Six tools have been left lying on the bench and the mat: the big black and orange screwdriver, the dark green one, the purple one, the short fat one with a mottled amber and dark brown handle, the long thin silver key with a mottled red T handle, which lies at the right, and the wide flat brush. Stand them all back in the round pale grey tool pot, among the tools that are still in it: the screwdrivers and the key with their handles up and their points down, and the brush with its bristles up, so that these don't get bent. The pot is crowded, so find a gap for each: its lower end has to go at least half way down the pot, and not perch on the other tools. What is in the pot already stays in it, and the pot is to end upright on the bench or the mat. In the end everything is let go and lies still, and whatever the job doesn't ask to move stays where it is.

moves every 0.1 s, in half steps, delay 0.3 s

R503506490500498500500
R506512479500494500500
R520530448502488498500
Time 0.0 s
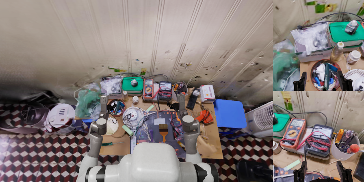C564 R569778361486560579599500517070e587768234 L451778359508558581599502488071e425763234

R529544423502484496500
R539564396495480494500
R542570386495474494500
R546576380491472493492
R547580377487470493492
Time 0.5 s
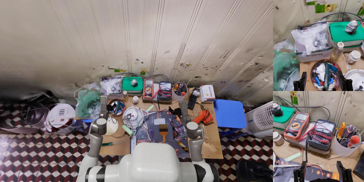C564 R571782353480558579597499525070e594764223 L451778359508558581599502488070e425763234

R547578377487472493487
R550576379485474493491
R545572378483478493488
R546566380485482493491
R542562384490486495495
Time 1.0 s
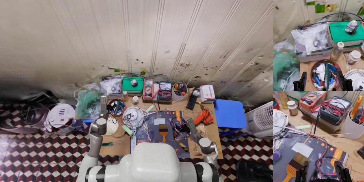C564 R581800322461562568586497552058e608743198 L451778359508558581599502488070e425763234

R540558388490490495500
R534550403492496497500
R529542417494498499500
R521536438
R516534456
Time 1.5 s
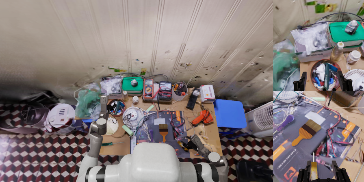C564 R590813296455569557577498563048e610729188 L451778359508558581599502488070e425763234

R506526477
R501522490
R500510500
hold
hold
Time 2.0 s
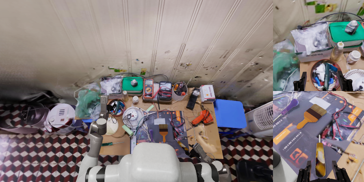C564 R595822283455571555577500564048e607726185 L451778359508558581599502488070e425763234

hold
R500524498
R502546496500498500500
R502546496
R500536502
R498532502
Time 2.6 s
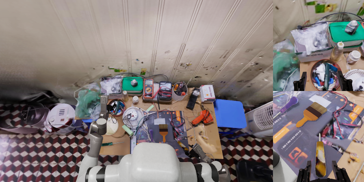C564 R595826282455571555577500564048e607728186 L451778359508558581599502488070e425763234

R500532502
R500524502500500500494
R500516502500500500494
R500506502500500500460
R500502500500500500460
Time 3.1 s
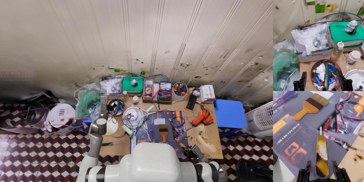C564 R595835282454571554576500564047e607734189 L451778359508558581599502488070e425763234

R500500500500500500469
R500500500500500500469
R500500500500500500469
hold
hold
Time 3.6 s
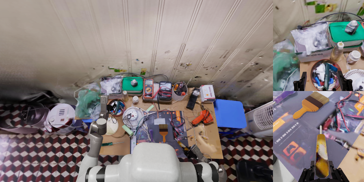C564 R595837282454571554577500564032e607735190 L451778359508558581599502488070e425763234

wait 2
R500486500
R500470500
R510458521509486489490
R520454542518474478490
R537454581527462465490
R547460604532454457490
R549456622534452455490
R549456622532452455490
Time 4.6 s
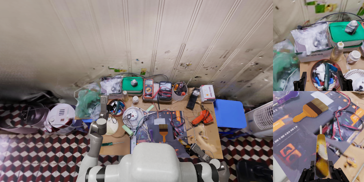C564 R598829288455571554567486573032e611732192 L451778359508558581599502488070e425763234

R547452622534450455490
R543450621532450453490
R536448617530452453490
R532444618532452453490
R530442616532452453490
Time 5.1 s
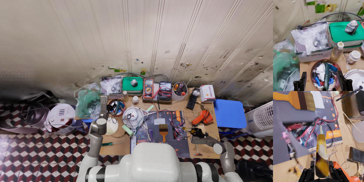C564 R609819316461573556515445582032e625734208 L451778359508558581599502488070e425763234

R526440616530452453490
R520436615530452453490
R516434613530452451490
R510430612530452451490
R504426612530452453490
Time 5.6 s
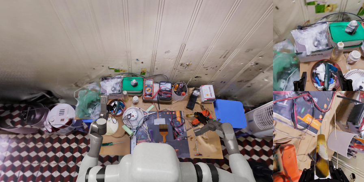C564 R617806344466573559455432558032e636731229 L451778359508558581599502488070e425763234

R494422611530454453490
R488416612530454453490
R473414609528452455490
R467414605528454457490
R454416598527456460490
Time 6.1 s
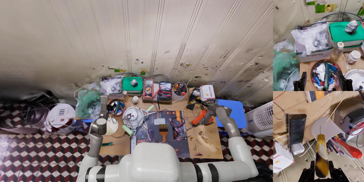C564 R619792370472572563411455511032e638728250 L451778359508558581599502488070e425763234

R448420591525458460490
R444436575523464466490
R447454559520468472490
R469498533509482485490
R489530517
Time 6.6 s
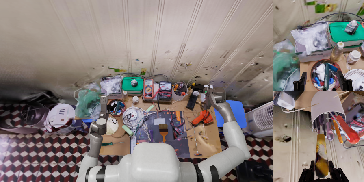C564 R609775392473569567406495467032e634726268 L451778359508558581599502488070e425763234

R501536506e501490506
R500526502e504484504
R506506501
R504498504
R500496504
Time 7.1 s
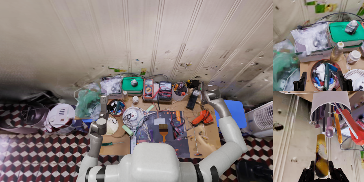C564 R603776398471567568410505457032e631725275 L451778359508558581599502488070e425763234

hold
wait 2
R504510502500500500507
R510520503498500498500
R508530501
R500530504
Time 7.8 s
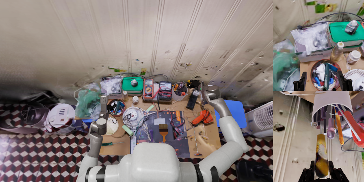C564 R604777399472568568410506457032e632724275 L451778359508558581599502488070e425763234

R498540504e495498508
R500552502e495498510
R504552504
R503552506
R500556504
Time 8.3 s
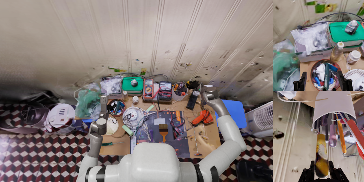C564 R605785400472568568410506457032e630725277 L451778359508558581599502488070e425763234

R500558502
R500558502498500500490
R500558502e482506520
R500548500e485500517
R504534502
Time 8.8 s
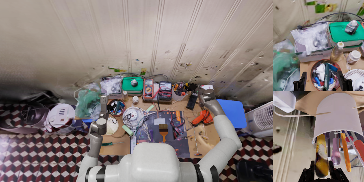C564 R606797402473568568410507457032e627728280 L451778359508558581599502488070e425763234

R502514504
R502504500
hold
hold
hold
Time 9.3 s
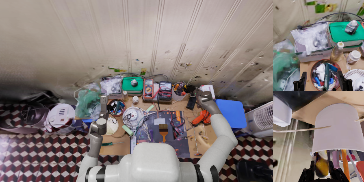C564 R606807402472569567410506457032e623730284 L451778359508558581599502488070e425763234

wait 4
R502502500500502498514
R502502500500502500513
R498502500500500500509
hold
hold
hold
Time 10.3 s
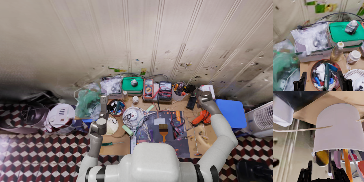C564 R606806402473569568410507458042e623729283 L451778359508558581599502488070e425763234

hold
R500490496 L504502498500506504500
R501480492 L508502497501510506500
R505456486 L529510487504528518500
R506438481 L550518479506544528500e406436502
R515438489497502508500 L571530468505556536500
R524444496493504515500 L585534462507562539500
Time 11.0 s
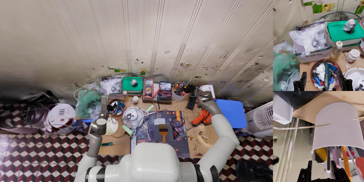C564 R606805401473569568410507457043e624729283 L452779359510558581599504485070e423762234

R528452502495504512500 L595534462507564539500
R529460506495506512500 L597538461506564540500
R520474504497504508500 L599538461505566538500
R514480505498504504500 L601536461505566538500
R506490501 L605538459505564538490
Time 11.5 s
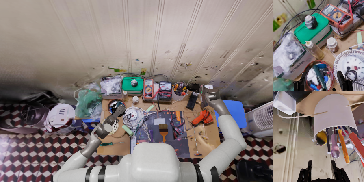C564 R610792398469570565409497459043e630723279 L473786351534559573570537438070e402745241

R504494502 L609536458505564536490
R502496502 L616538454505566536486
R502496502 L616538454507564538491
L616538450505564538487
L616538448505566538491
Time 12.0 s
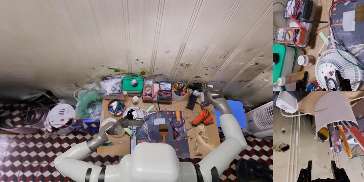C564 R612789399468570564408494461043e630722279 L497795341548570553514553417062e401742257

L612538448507566538487
L610542444507564538491
L601542441509564539492
L597540439512564541500
L587538442511560537500
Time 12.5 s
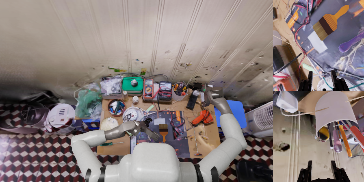C564 R612789399468570564408494461043e630722279 L528807326543586526443549434040e421742285

L578534447511556535500
L556532457511548531500e617466534
L549526464510542527500e606466521
L530526479508532521500
L523526484505522514500
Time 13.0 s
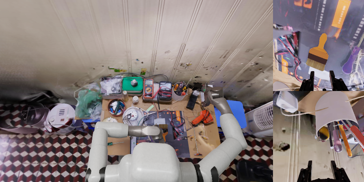C564 R612788399468570564408493461043e630722279 L550817310523596515406526479035e452739300

L508524495503510508500
L502520500
L500512500
L502504498
hold
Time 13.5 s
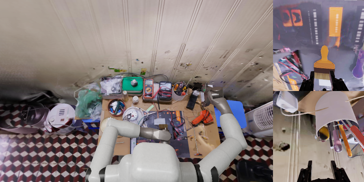C564 R612788399468570564408493461043e630722279 L556823306514598516401514501035e468735302

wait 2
L500526502500502502500
L499550508501502506500
L496552504
L500540500
L500536498500500500495
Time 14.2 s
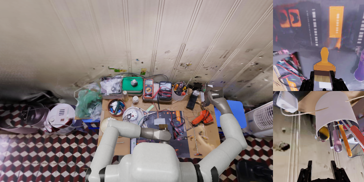C564 R612788399468570564408493461043e630722279 L556826306513598516401513501035e469736301

L498536498498500500495
L498528496498500500493
L500520498500498500495
L502510498500498500471
L502506496498500500473
